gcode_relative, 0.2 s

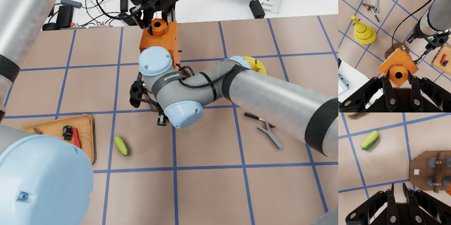R 480 20 91, -1 -1 -100, 99 -17 -1, 30. L 676 28 320, 2 -1 -100, -58 82 -2, 53. Camera 166 -19 798, 42 4 -91, -3 -100 -5

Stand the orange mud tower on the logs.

T1 G91 G1 X-0.1 Y0.0 Z-0.3 A0.0 B0.0 C0.0 S29.4
T2 G91 G1 X-0.1 Y-1.9 Z-3.7 A0.0 B0.0 C0.0 S13.0
